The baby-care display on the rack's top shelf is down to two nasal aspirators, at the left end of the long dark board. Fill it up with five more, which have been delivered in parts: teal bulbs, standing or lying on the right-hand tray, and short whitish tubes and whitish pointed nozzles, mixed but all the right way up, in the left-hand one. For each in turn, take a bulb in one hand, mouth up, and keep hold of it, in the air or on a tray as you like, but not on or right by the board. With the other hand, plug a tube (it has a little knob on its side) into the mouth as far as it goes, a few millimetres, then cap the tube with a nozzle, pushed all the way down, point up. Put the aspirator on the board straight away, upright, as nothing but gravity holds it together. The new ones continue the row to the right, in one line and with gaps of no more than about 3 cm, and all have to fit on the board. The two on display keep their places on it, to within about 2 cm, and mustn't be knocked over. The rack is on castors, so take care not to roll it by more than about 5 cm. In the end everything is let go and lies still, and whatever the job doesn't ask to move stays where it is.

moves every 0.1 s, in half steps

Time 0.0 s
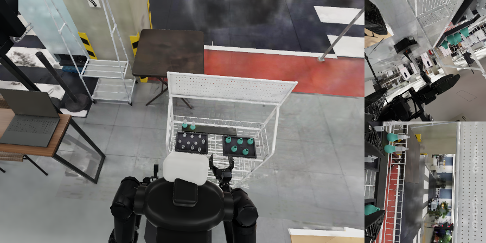C560 R562785360501509600600494499092e565752214 L514814320599503510507411455092e437769244

R510508507496500499460 L503500510503502503460
R523516514490498501460 L507500517507502509460
R538522525485498500466e570508520 L513498530514504513460
R550528531481498499484e592510530 L515496537517506516466e460508534
R541522528485496500500 L514494535514504513480e450508537
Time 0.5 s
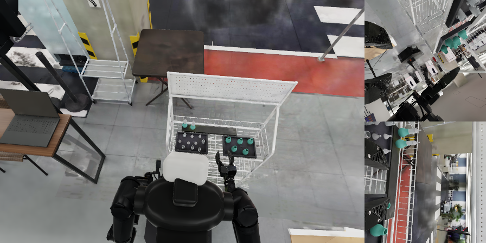C560 R569792365499522598600496502052e577754218 L516814326599513509515416447042e433771249

R544520529485498500500 L513496532514506513489
R549532532479498500500e555514539 L518498534516506514500
R554528537481498499500e561514545 L516494541519506515500
R554528537481496499500 L516494541518506518500e472508549
R556534536479496500500 L516494543518506518500e468508555
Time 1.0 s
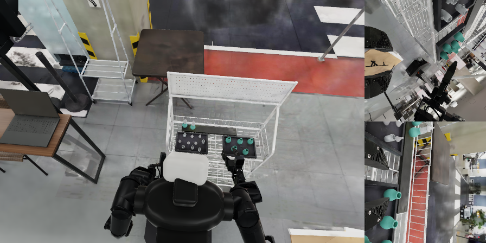C560 R581802373496540591600498506052e589758229 L520815336596526507525428436035e428773259

R558530538479498500500 L517494539517508516500
R558530536479498500500 L520496542518508518500
R558530536479498500500 L519496546520508519500
R548524530485500500500 L518492541518506514500
R536516525490500501500 L519494545519506517500e490502559
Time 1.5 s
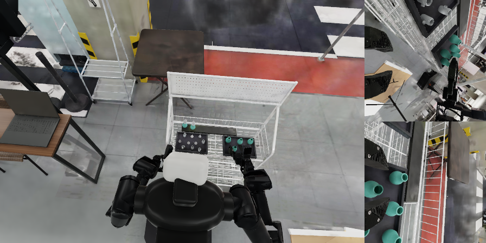C560 R593810380494556583600500508052e599761242 L524815347591541507531443424035e426775272

R528520517488498501500 L522498554524508525500e490502576
R520508513494498500500 L526490561526510526500
R510500506 L528492561525510524500
L526492561525510524500
L524494562526508526500
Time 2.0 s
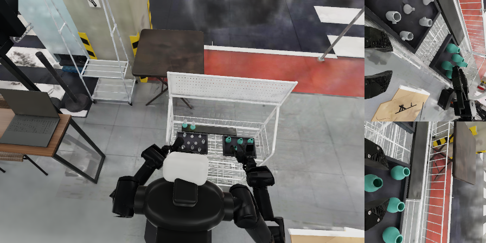C560 R596812382493559580600500509052e601761247 L528815360581557511536466413035e427775289

L527492559525508524500
L524494549520508519500
L519496538515506515500
L513498532512504513500e505484548
L511498526511504511500e502484543
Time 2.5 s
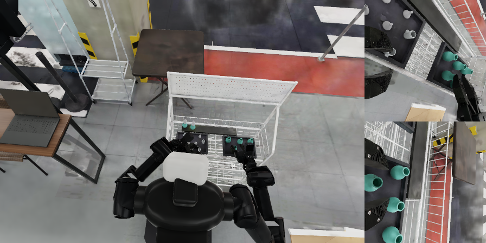C560 R597812382493559580600500509052e601761247 L533814372571568518535488407035e431772304

L507498523509504510500
L505500519507504509500
L507500517506502507500
L505498511505502505500
L505500509505502505500
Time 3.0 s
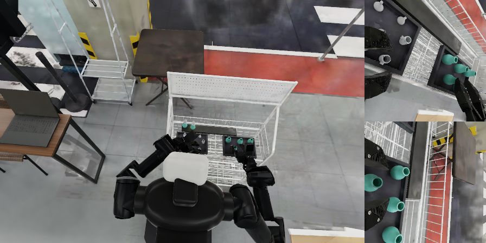C560 R597812382493559580600500509052e601761247 L535814377567571521533496406035e432769310

L504500513505502505500
L506500513506502507500
L505498509
L503498503e497492513
Le494494510
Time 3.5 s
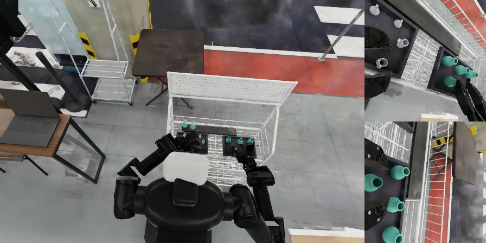C560 R597812382493559580600500509052e601761247 L536814379565573522532500405035e433768313

hold
hold
hold
R499510496 L501512498
R496520493 L503524495
R492538488 L502536493
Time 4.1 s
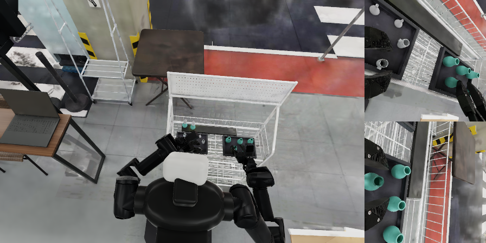C560 R597814382493558581600500509052e601761246 L536816379565573523532501405035e433768313

R490548488 L500540494
R493548491 L498532494
R496542495 L498522494
R497530497 L499510498
R496520499 L499506498
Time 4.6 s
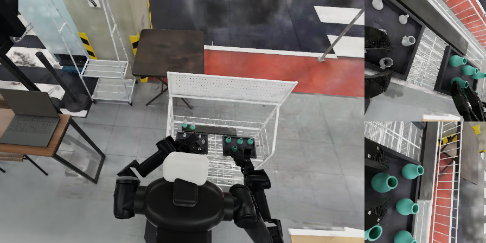C560 R597822380493559580600500509052e599762246 L536822379565573522532501405035e433769311

R496510499 Le494496508
R496504499 Le494496508
R496500501500500500460 L498500501500500500465
R496502499500500500460 L501498502500500500465
R496502499500500500460 L500500500500500500476
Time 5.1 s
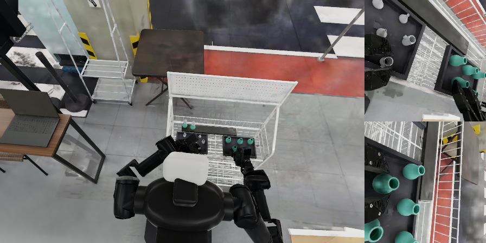C560 R596823380493559580600500509037e599762246 L536822378565573522532501405018e432768312

R496502499500500500463 L500500500500500500482
R498502501500500500463 L500500500500500500482
R498502501500500500463 L500500500500500500482
R498488501 L501490504
R498474501 L501480510
R492450502500492500490 L503452510501498496490
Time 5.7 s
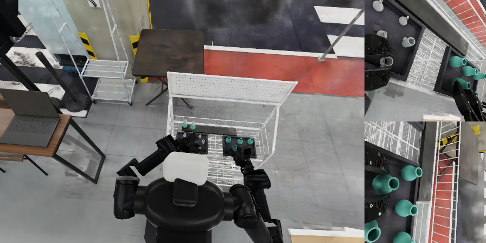C560 R595820380492559580600501510037e600762246 L535820379564573522533500405018e432768313

R488438501500484500490 L505430509504496491490
R471450506501478498490 L507420509506494486490
R454476505501474498490 L502426506506492486490
R445488503500474500490 L499430502506490484490
R443494506500474500490 L504428505506490484490
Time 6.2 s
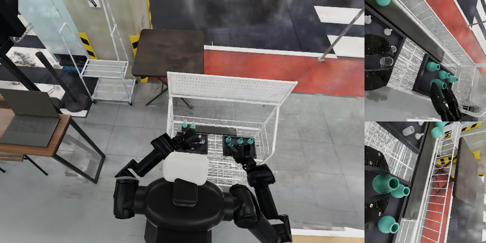C560 R585812381475559577595500530037e607757249 L536801381571564531539501408018e431769310

R440496507500472500490 L507430504504490484490e503506487
R443502506500474500490 L512432505506492484490
R440502507500472500490 L518464512505494488490
R431502505500468500490 L527490513504494491490
R450500506500476500490 L521502509502496493490
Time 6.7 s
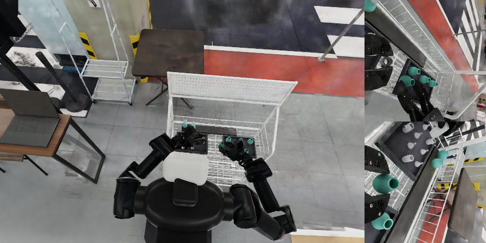C560 R569811383456559568584500554037e613755257 L541790384575554538545501411018e433771308

R447502504500476500490 L510514499
R435502506499470498490 L502522499
R448500506499476498490 L499520498e486496502
R448498506502476499490 L498510499e485494506
R439502505500472500490
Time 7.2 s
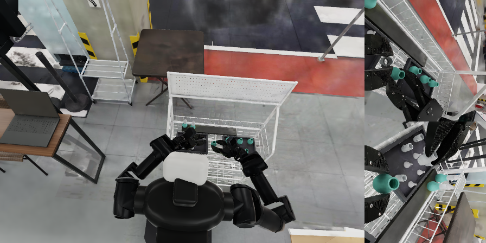C560 R555811384442559556569500572037e614754266 L541793384576553538545500411018e432771307

R448502506500478500490
R460500507500482500490
R461500503500482500490
R466500505500484500490
R472500504500488500490
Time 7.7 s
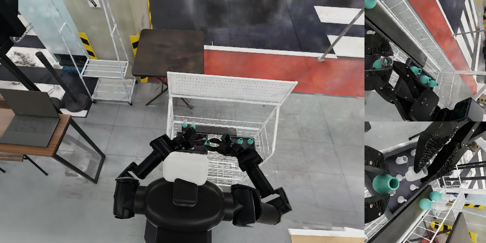C560 R545811384434559546557500582037e613755275 L541793384576553538545500411018e432771307

R480500504500492500490 Le488494510
R484500500500494500490 Le486492510
R486500502500494500490
R484500500500492500490
R484500502500494500490
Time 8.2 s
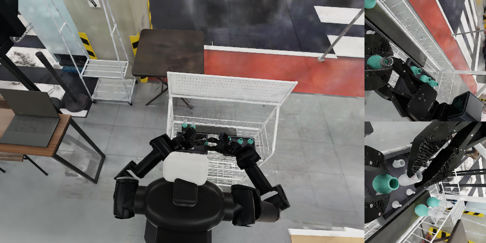C560 R541811385431559541551500586037e612756278 L541793384576553538545500411018e430770309

R484500502500494500490
R488502501
R494500502
hold
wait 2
L503506503502498501490
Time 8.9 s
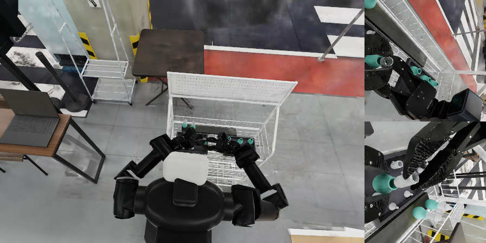C560 R539811385430559540549500587037e612756280 L541793385575553539545501411018e430770309

L505512505505498505490
L504514501
L506512500
L502510501
L500510500
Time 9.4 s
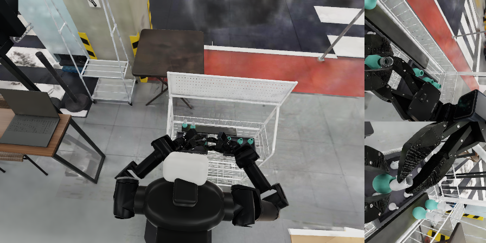C560 R539811385430559540549500587037e612756280 L542796385574553540546504411018e430770309

L498506499
L497508497e489496505
L495506495e485494504
L492506494
L492506494
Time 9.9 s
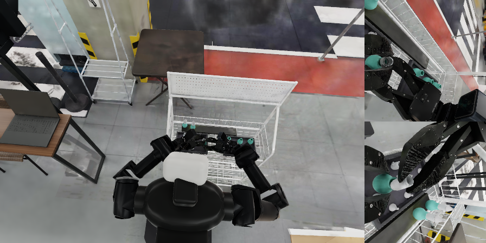C560 R539812385430559539549500587037e612756280 L541796385574553541546504411018e429769310

L492506494
L497506497494500510490
L499506498488500518490
R502498501 L505504503489500522490
L507506504489500522490
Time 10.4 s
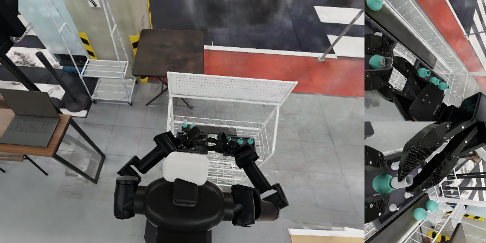C560 R539812385430559540549500587037e612756280 L542797385567564537545503411018e434767316

L507506504489500522490
L507506504489500522490e545466556
L505506503493500512490e521476538
R496496501 L501504502
R496498499 L498506499
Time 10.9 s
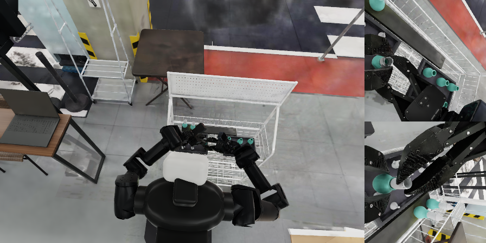C560 R540812385430560540550500587037e612756280 L543797385560573533545503411018e441762324

R495498497 L498506499
R495498497 L498506499
R495498497 L498506499
R495498497 L498506499
R495498497 L498506499
R495498497 L498502499
R496500499 L498496499
L498490499503500495490
L500486500507500488490
R502504499 L497488497509500479490e437508476
R503506497 L495486495511500474490e424510465
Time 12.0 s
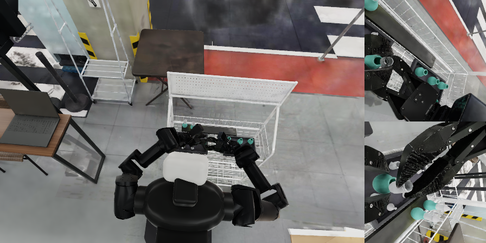C560 R538811385429558540549500587037e612756280 L543793386568563537545503411018e434763321

R506508498 L484498494511498480490
R506508500 L494498485509500481490
R508508500 L499498488505502488490
R508508500 L496506493
R508510500
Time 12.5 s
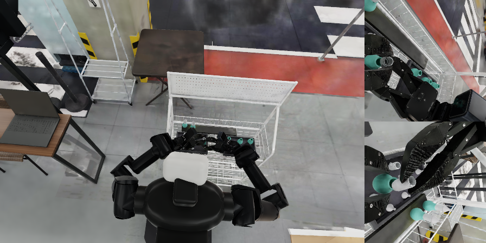C560 R538810385429558540549500587037e612756280 L541793385574554540546503411018e425765315

R508510500
R508510500
R508510500
R509510502
R507508502
R504504501
R504502501
R502502501
R502504501
R502502501
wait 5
L500506500
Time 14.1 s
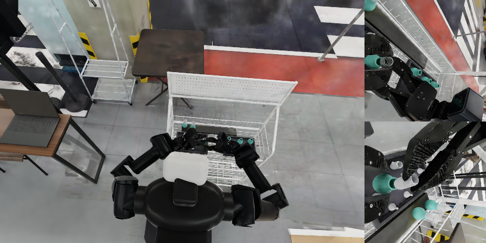C560 R539811385430559540549500587037e612756280 L542792385574553540546503411018e425765314

L502512501498500501490
L502516501
L502514501
L502510501
L502512499
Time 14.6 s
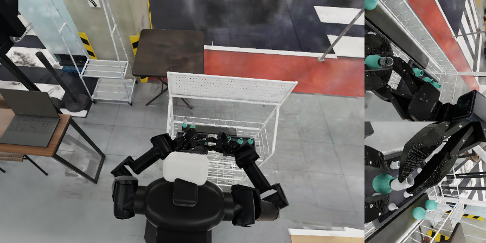C560 R539811385430559540549500587037e612756280 L542795385574554540546503411018e425765314

L499510498
L497508497
L495506495
L493506496
L491506496
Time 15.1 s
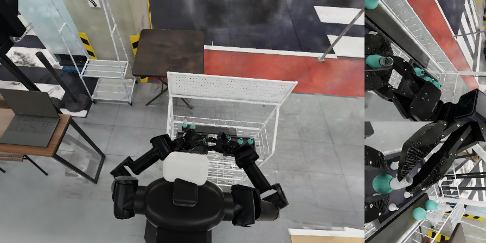C560 R539812385430559540549500587037e612756280 L541796385574554540546503411018e425765314

L491506496
L495506497494500510490
L500506500488500518490
R505498503 L505502505488500522490
R505498503 L508504506489500522490
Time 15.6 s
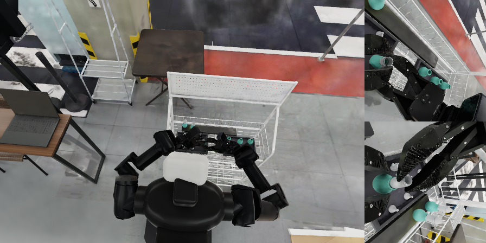C560 R538812384429559539549501587037e611757280 L541797384567565536545502411018e431764320

R505498505 L508504506489500522490
R503498503 L508504506489500522490
R503498503 L505500505493500512490
R502496501 L503498503e502488514
R500498500 Le492492508
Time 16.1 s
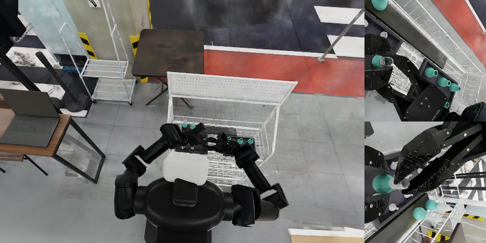C560 R539812385430559540549500587037e612757280 L542798385559574532545502411018e440760327

hold
hold
hold
L500502500500500500518
L500502500500500500518
L500500500500500500515
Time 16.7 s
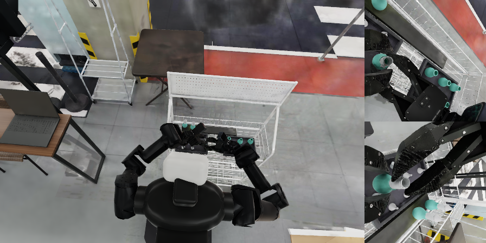C560 R539811385430559540549500587037e612756280 L542798385559574532545502411031e440760327

L500500500500500500506
hold
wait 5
L495490497
L493480496
L483462492501496498489
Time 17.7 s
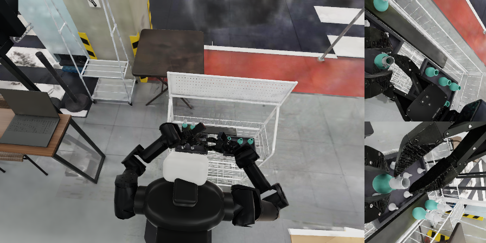C560 R539811385430559540549500587037e612756280 L541795384558575532545502411033e439760327

L473452487501494498489e493502498
L462486490499488496492e476512482
L445526503499480498500
L462532498498486501500
L490538507499490498500
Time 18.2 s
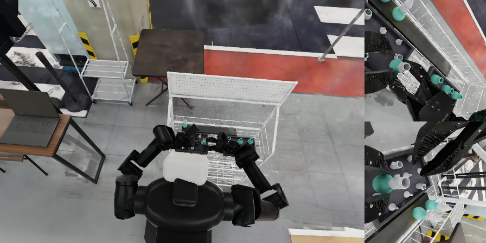C560 R539811385430559540549500587037e612756280 L532796383556574537554502416025e435764321

L496550528501486498500e472498496
L489568522496486501500e472496497
L489540511497494503500
L497526511500494500500
L499528517502492499500
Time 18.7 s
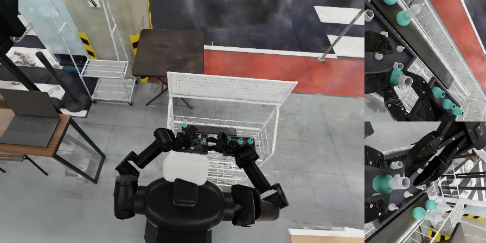C560 R539811385430559540549500587037e612756280 L531806389553573544563501422025e431763320

L494536510498494501500e492498500
L498528507498494501500e490496503
L495522512
L500514506500498500500
L498510507
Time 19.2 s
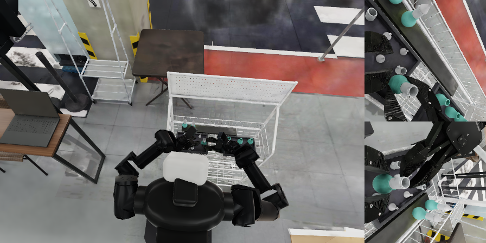C560 R539811385430559540549500587037e612756280 L531811391551573545566500425025e430763320

L498512507500496500500
L498516507
L500516506499496498500
L501510504
L499508498
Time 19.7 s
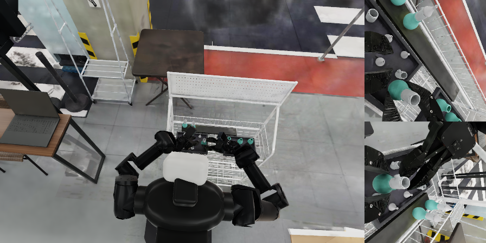C560 R539811385430559540549500587037e612756280 L530814393550573547568500427025e430764319

hold
hold
hold
L502512499
L502524499
L499536496
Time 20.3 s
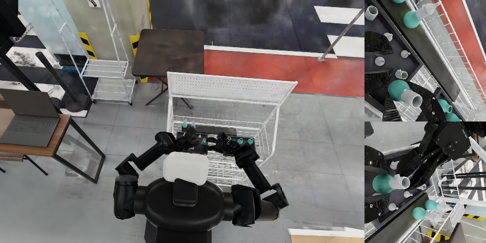C560 R539811385430559540549500587037e612756280 L531816393551572547568500427025e430764319

L499538496
L497530497
L499520496
L500510500
L500504500
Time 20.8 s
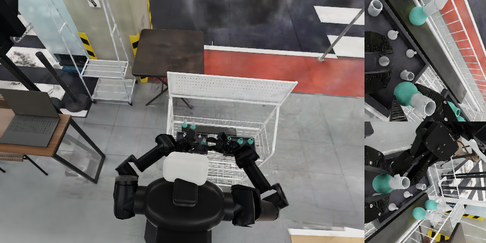C560 R539811385430559540549500587037e612756280 L530823393550573547568500427025e430765318

L500500500500500500475
L500498500500500500475
L500498500500500500484
L500498500500500500495
L502498499500500500495
L502500499500500500495
L500488500
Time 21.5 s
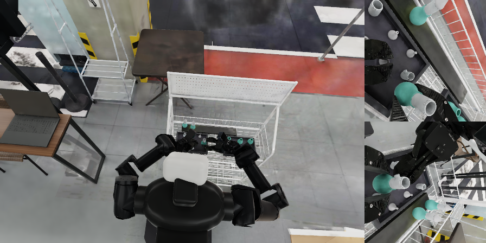C560 R539811385430559540549500587037e612756280 L530823392550573546568500427006e430765318

L500474500
L503446503503504497495
L504428505506506492495
L500444508507504494495
L500448506507506494495
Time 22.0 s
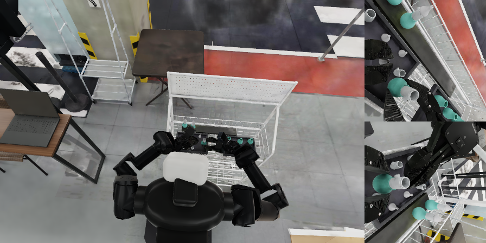C560 R539811385430559540549500587037e612756280 L530811392554570546565500424006e427763319

L502434501507510490495
L500420506509512487495
L500452506506508492495
L502450506507506494495
L506436498508510492495
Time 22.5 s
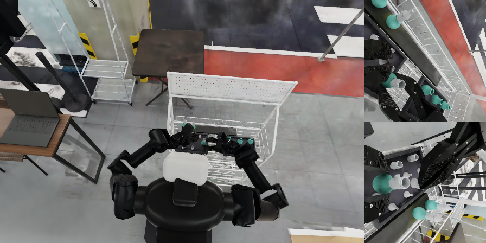C560 R539811385430559540549500587037e612756280 L531797392564563544558499419006e421760320

L505420503511512487495
L501450504506506492495
L514462492507508494495
L529456479508510492495
L529456479508510492495
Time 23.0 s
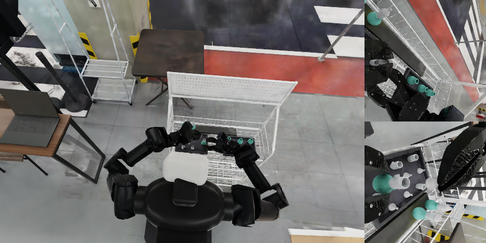C560 R539811385430559540549500587037e612756280 L534785390572555543552499414006e418758322

L521470486504508493494
L519488486505506495495
L519500486505504496495
L520508482503504497495
L517506485501504496495
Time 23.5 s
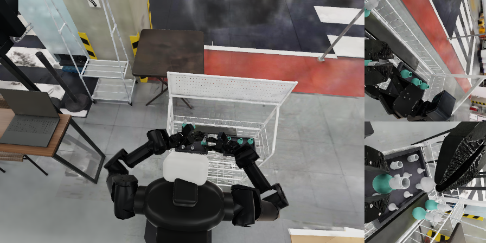C560 R539811385430559540549500587037e612756280 L539782386576550542547501412006e418758321

L515504487
L509504493502502499495
L503508497
L501514498
L500518500
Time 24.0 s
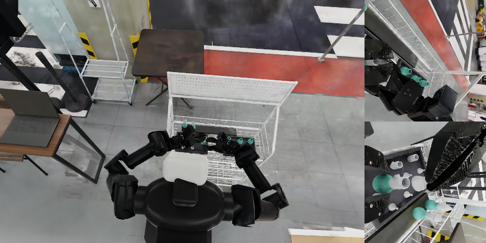C560 R539811385430559540549500587037e612756280 L541784385578548540546501411006e418759320

L500514500
L499506498
L500502500
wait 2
L495506497500502492495
L491512496500504485495
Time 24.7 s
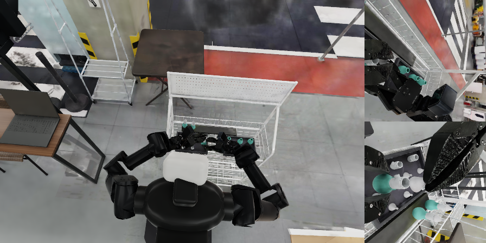C560 R539811385430559540549500587037e612756280 L541784384581544540544499410006e416759318

L486526496498500492495
L495520497
L502508499
L503506503
L506504500
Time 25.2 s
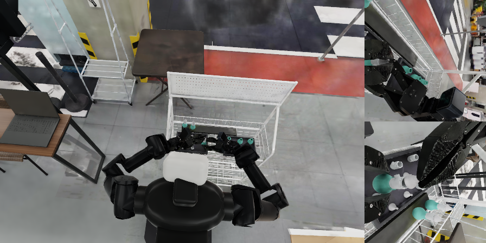C560 R539811385430559540549500587037e612756280 L540788384581543540545498411006e414760315

L506502500
L506502500499500504495
L508502500498500507495
L507498504494502510495
L504498507492502515495
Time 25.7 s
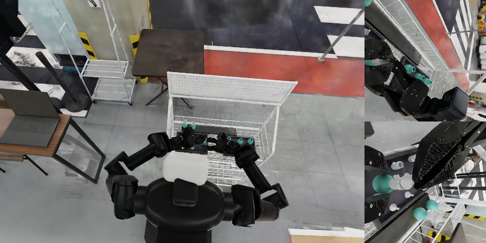C560 R539812385430559540549500587037e612756280 L542789384579548538544497410006e417760318

L502500508491500521495
L503502503490500524495
L504502501487500527495
L503504503485500529495
R499496502 L503502503492500517495
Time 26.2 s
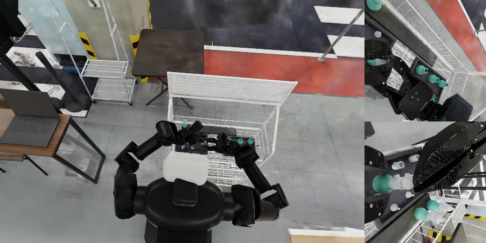C560 R539812385430560539549500587037e612756280 L542789385565569531545498411006e431755330

R499496502
L496504499
L498504499
L498504499
L498506499
L498506499
L498504499
L498506499
L498506499
L498506499
L498500499
L498494499
L498488499504500491495
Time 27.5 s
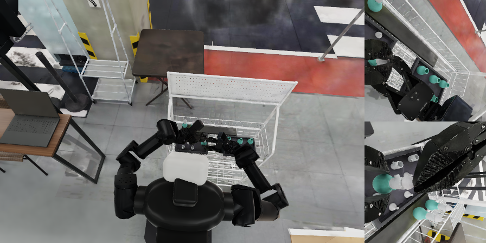C560 R539812385430559540549500587037e612756280 L542789385564570531545498411006e433755331

L498484499509500479495e440504478
R501506496 L490492494514500475495e424510459
R501508496 L489496491515500473495
R501506498 L492498486511502474495
R501506498 L492500486510502476495
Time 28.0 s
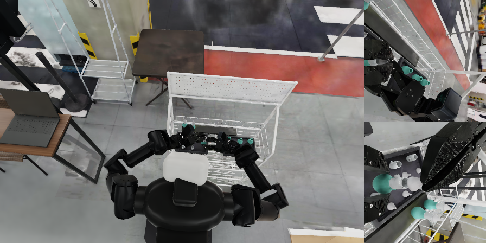C560 R539811385430559540549499587037e612756280 L541784385580546539545498411006e417758321

R501506496 L496500493506500486495
R503506495 L498508492
R503506497
R501506498 L500496500
R501506498 L500496500
R503506497
R503506497 L500496500
R503506497 L500496500
